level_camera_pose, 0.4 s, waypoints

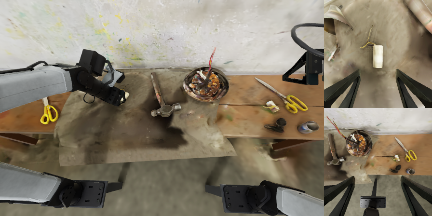R 354 242 216, -2 89 46, 100 3 -1, 98. L -209 482 319, 17 93 33, 90 -1 -44, 75. Camera 546, -1 88 48, 100 1 0
R589560304498589546600503499098 L448620330517593533590499456075

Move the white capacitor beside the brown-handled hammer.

L449620331518592535589500455075
